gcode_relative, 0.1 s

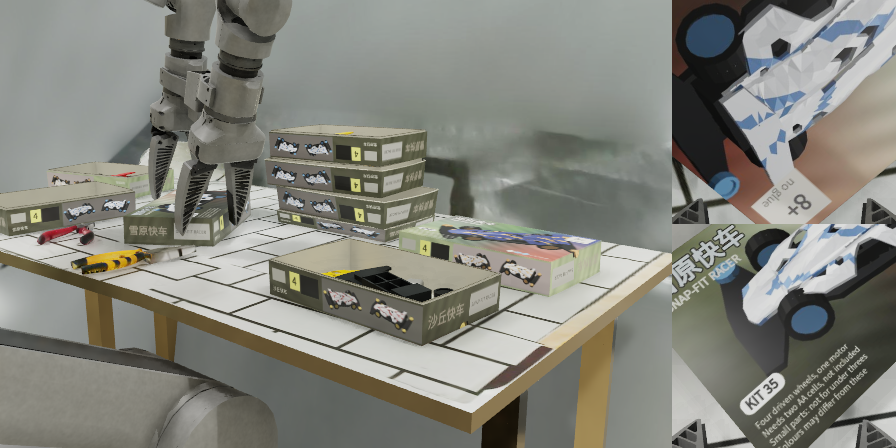R 434 148 39, 7 39 -92, 99 -16 1, 79. L 540 356 44, 4 22 -98, -98 21 0, 79. Camera -221 -655 267, 74 63 -22, 65 -76 0

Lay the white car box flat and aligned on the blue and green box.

T1 G91 G1 X0.0 Y0.0 Z0.0 A0.0 B0.0 C0.0 S78.0
T2 G91 G1 X0.0 Y0.0 Z0.0 A0.0 B0.0 C0.0 S77.6
